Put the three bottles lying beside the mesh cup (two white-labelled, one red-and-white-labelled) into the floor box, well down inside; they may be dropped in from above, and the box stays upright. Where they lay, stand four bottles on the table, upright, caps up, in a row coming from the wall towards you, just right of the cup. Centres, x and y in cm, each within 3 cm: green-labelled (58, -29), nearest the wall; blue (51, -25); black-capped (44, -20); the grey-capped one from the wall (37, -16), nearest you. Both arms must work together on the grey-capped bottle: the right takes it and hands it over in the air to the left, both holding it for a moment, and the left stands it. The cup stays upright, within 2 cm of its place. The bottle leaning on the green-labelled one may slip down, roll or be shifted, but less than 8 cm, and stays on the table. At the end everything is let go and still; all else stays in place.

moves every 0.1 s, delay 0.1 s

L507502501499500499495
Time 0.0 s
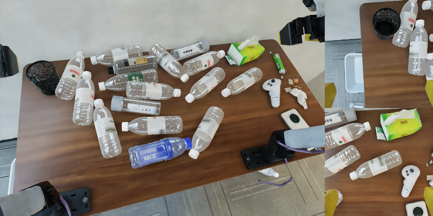C561 R613592368492588548598498520094 L418595320488587548597501523095

L515505501498499497495
L527509501495498495500
L535514499493497493500
L539517495491496493500
L538520492490494493500
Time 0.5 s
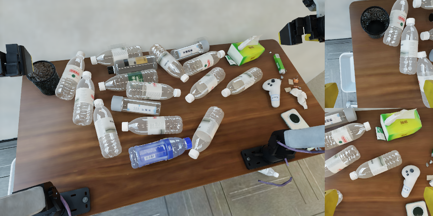C561 R613592368492588548598498520094 L429598322494589545598497520090

L537520489490493493500
L536519488490492494500
L536519486490492495500
L535520485490492496500
L533521483490492497500
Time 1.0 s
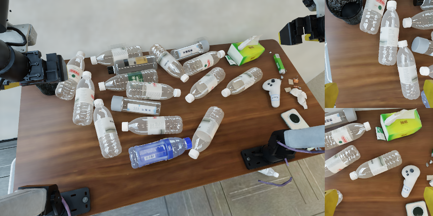C561 R613592368492588548598498520094 L446605321500593536597492523090

L532522482490492498500
L531522481490492498500
L530522481491492499500
L528523481491491500500
L528524482492492500500
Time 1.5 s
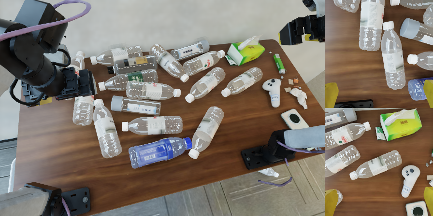C561 R613592368492588548598498520094 L460613315502597526596492526090

L526525482492492501500
L525526482492492502500
L524527481493492503500
L523528480493492503500
L520529478494492503500
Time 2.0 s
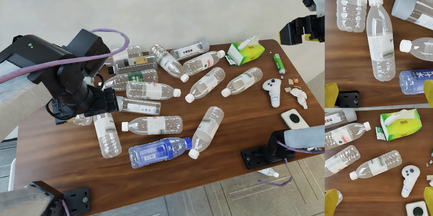C561 R613592368492588548598498520094 L474623307501599516595495530090

L519530479494492504500
L515529480496492504500
L512527482497493504500
L505519488498493504500
L500517495499494503500
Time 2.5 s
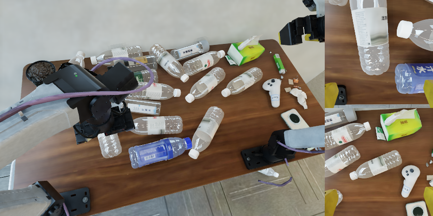C561 R613592368492588548598498520094 L482634300499599511594498534090

L496517499499496503500
L494519499499497504500
L494515498499498504500
L494512499499499503500
L494511499499499503500
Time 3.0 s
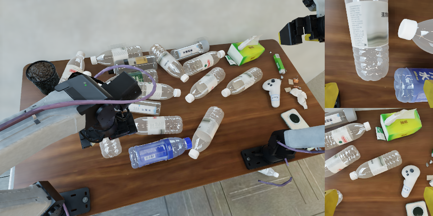C561 R613592368492588548598498520094 L483639301499599512593497537090

L493512498499499503500
L493511497498500504500
L493511497498500504500
L493511497498500504500
L493509497498499504500
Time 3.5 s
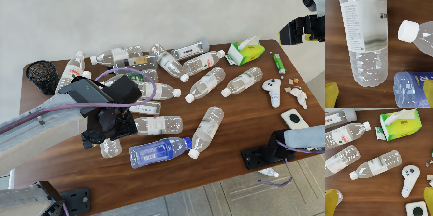C561 R613592368492588548598498520094 L483642301499599512593496537090

L492507496498499504500
L492504496498499504500
L492504495498500504500
L492503495498500504500
L491503495498500504500
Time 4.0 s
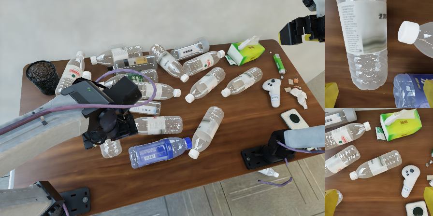C561 R613592368492588548598498520094 L484643301499599512593496537090

L491503495498499504500
L491503495498499504500
L491503495498499504500
L491503495498500504500
L491503495498500504500
L492502495498500504500
L492501496498499504500
L493501496498499504500
L493501496498500504500
L493501495498500503500
L493501495498500503500
L493501495498500503500
L493501495498500503500
L493501495498500503500
L493501495498499503500
L494501496498499503500
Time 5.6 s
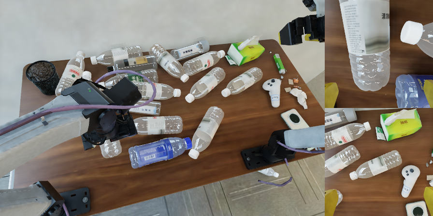C561 R613592368492588548598498520094 L483644301498599512593498537090

L496500498
L497500499
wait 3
L498508500
L497515501
L496528502
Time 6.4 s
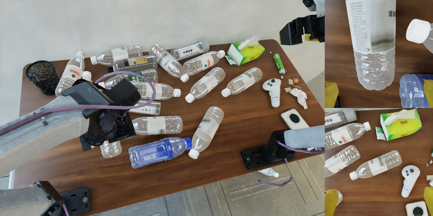C561 R613592368492588548598498520094 L481646299495599510593501537090

L497536505
L499537508
L502534511503501498500
L505525513504501497500
L506519513504502497500
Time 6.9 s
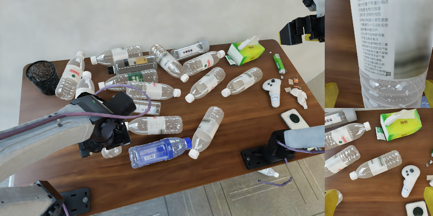C561 R613592368492588548598498520094 L478659298492599506592505539090

L506512511504502497500
L505508509503501497500
L504505506502501498460
L503504505502501498460
L503503504501501499460
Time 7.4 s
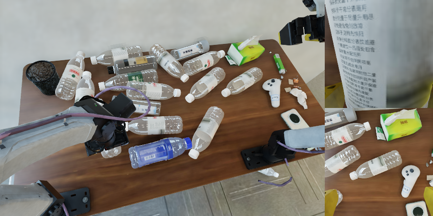C561 R613592368492588548598498520094 L478662300494599509592502538067

L502503503501501499460
L502503503501501499460
L502503503501501499460
L503496503
L503488503502500498490
L506475502
L509462502
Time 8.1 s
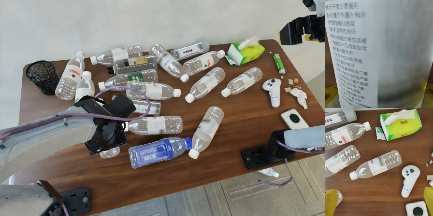C561 R613592368492588548598498520094 L478662300494599509592502538061

L514450502
L515448499
L510464494
L502479492
L498491493
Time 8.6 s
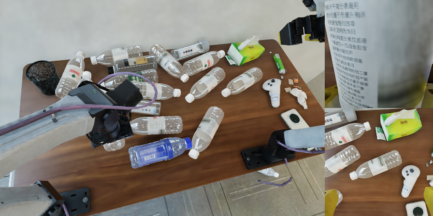C561 R613592368492588548598498520094 L483647302496599511592499538061

L499492496
L502492498
L503492500
L503492500
L504492501
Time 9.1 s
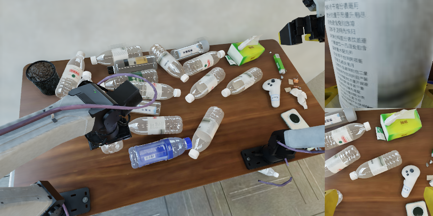C561 R613592368492588548598498520094 L482647301494599509592502539061

L504492501
L504492501
L504492501
L504492501
L503492501
L503493501
L501496500
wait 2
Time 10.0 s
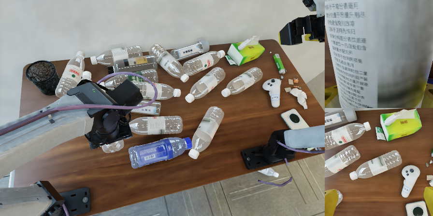C561 R613592368492588548598498520094 L483646301495599510592500539061

hold
L495493500
L489488499501502500490
L478481497502503500490
L468477496502504500490
L459479495501504501490
L456483493500505502490
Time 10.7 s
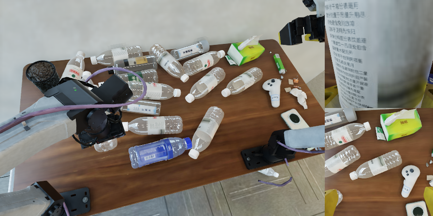C561 R613592368492588548598498520094 L477639300498599514592497539061

L455490491498506503490
L455496490496507502490
L455501488495508502490
L456506486494509502490
L458509484494510501490
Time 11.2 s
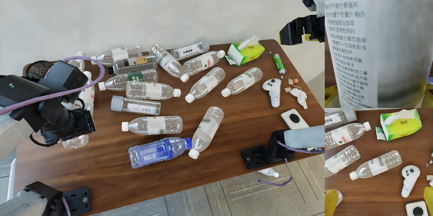C561 R613592368492588548598498520094 L458633299495599516592498540061

L460510485494510500490
L461512485495510499490
L463512486495510499490
L464514486496511499490
L464514486496511499490
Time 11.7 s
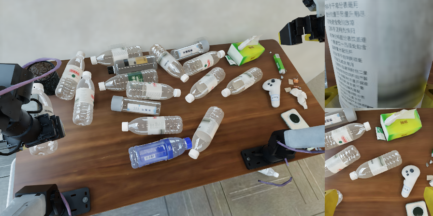C561 R613592368492588548598498520094 L437635293492599511592503540061

L464515486497511498490
L464515488498511498490
L464516490499511498490
L464517491500512498490
L463517491501511498490
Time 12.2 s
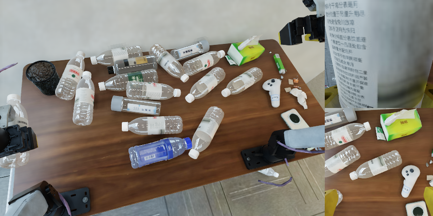C561 R613592368492588548598498520094 L422638286492600506592505539061

L463517491502511498490
L463518491502511499490
L462519490503511499490
L462519490504511499490
L461519489504510499490
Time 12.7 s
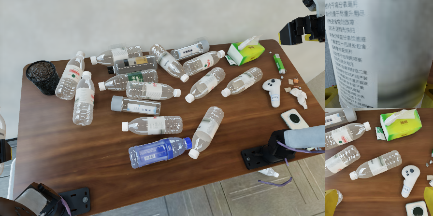C561 R613592368492588548598498520094 L406643278493600504593505536061

L461518489505510500490
L460516490505510500490
L470510497506509501490
L469508499506508502490
L472507498507507503490
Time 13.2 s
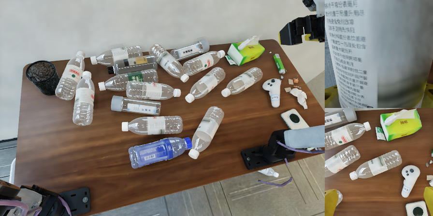C561 R613592368492588548598498520094 L394649271496600503595503531061

L471508496506505502490
L478507499506505501490
L481506501506505501490
L483506501506504501490
L483506500506503501490
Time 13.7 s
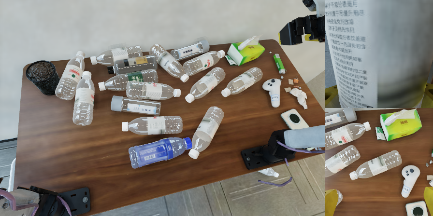C561 R613592368492588548598498520094 L387651267495600504596504528061

L484506501506503501490
L486505503506503501490
L488505503506503501490
L488505502505502501490
L487506501505502500490
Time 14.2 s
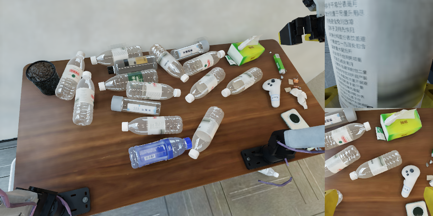C561 R613592368492588548598498520094 L383652265495600505596504526061

L489505502505502500534
L490504503505502500534
L493504505505501501529
L494504505505501500500
L496504505505501500500
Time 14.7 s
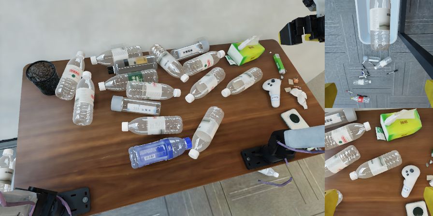C561 R613592368492588548598498520094 L381652264494600505597504526093

L496504505505501500500
L496504505505501500500
L496504505505501500500
L496504505505501500500
L497504505505501499500
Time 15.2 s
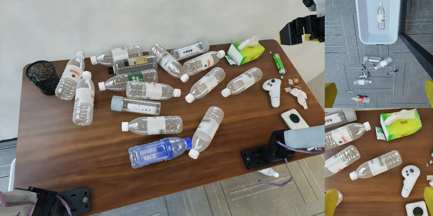C561 R613592368492588548598498520094 L381652264494600506597505525093

L497504504504501499500
L498503503503501499500
L498502502
L498501502
L499501502
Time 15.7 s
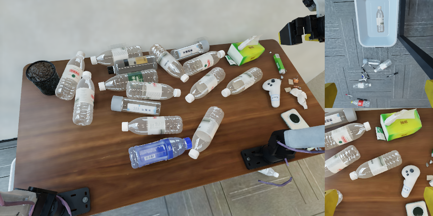C561 R613592368492588548598498520094 L381653265494599508597503525093

L499501502
L499501502
L499501501
L499501502
L499501502
L499501501
L499501501
L504499507
L508496513
L517491523
L526487530501501499500
L533485532
L537487530500499496500
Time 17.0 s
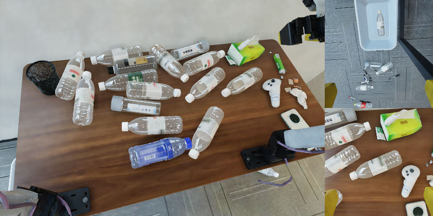C561 R613592368492588548598498520094 L383650272492599510598505521093

L539490527499497495500
L540491526499497495500
L539490525499497495500
L538489524498496496500
L537489523498496496500
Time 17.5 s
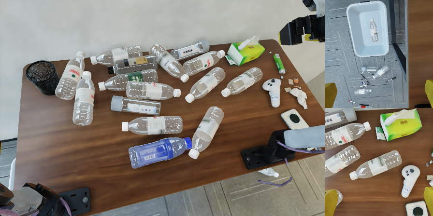C561 R613592368492588548598498520094 L396644286495599511599503517093

L535487524498496498500
L532485524499496499500
L531484524499496500500
L531485523499496500500
L532486523499496500500
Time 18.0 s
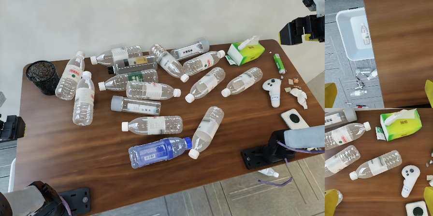C561 R613592368492588548598498520094 L409640298498599511599501513093

L532487523499496500500
L532488523499496500500
L531490523498496500500
L531492523498496500500
L531494523497496500500
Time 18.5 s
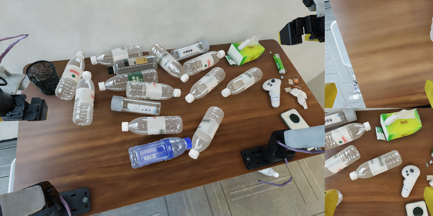C561 R613592368492588548598498520094 L423635310499599512600500510093

L531495523498496500500
L531496523498496501500
L531496523499496501500
L531497523499496501500
L531498524499495502500
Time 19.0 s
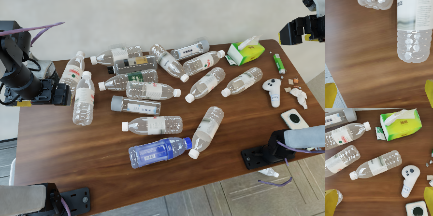C561 R613592368492588548598498520094 L439632321500599512600499508093

L531501524499496502500
L531504524499496502500
L527508523499496502500
L523509521500496503500
L514507516501496503500
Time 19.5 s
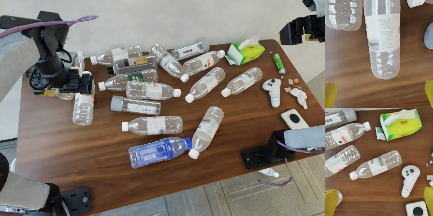C561 R613592368492588548598498520094 L451634330500599511600499507093

L506511511502496503500
L500514508502497502500
L498518506501498502500
L498518503
L498518502499498503500
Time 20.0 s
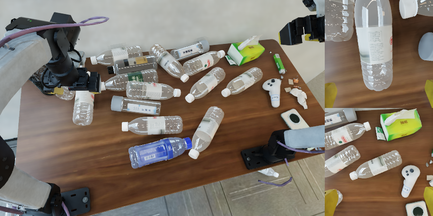C561 R613592368492588548598498520094 L454637333500599512600499509093

L499517502
L498517501
L498517500
L498516500
L499516500
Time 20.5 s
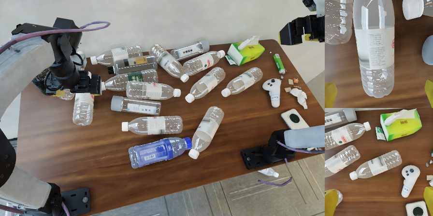C561 R613592368492588548598498520094 L454640334499599512600499510093

L499514500
L499512499
L498509499
L498509498
L498508497
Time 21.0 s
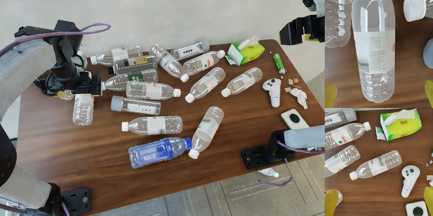C561 R613592368492588548598498520094 L454642334499599513599499510093

L498508497
L498508497
L498509497
L498508497
L498508497
L498508497
L498508497
L498509497
L499508497
L500505499
L500503500
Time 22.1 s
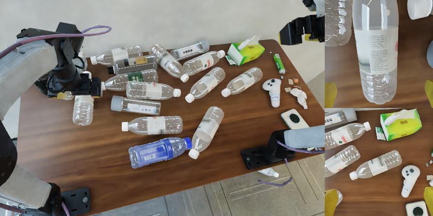C561 R613592368492588548598498520094 L453643334498599511599501511093

L500502500
L500502500
L500502499
L500502499
L500502500
L500502500
L500502499
L500502500
L500502500
L500510500
L499517501
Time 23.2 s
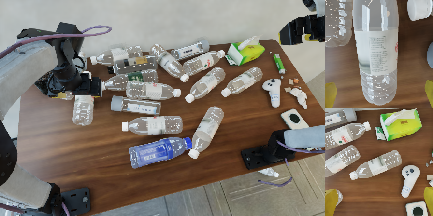C561 R613592368492588548598498520094 L453644334498599512599501511093

L498530501
L497537504
L497538506
L497535508
L498526510504500500500
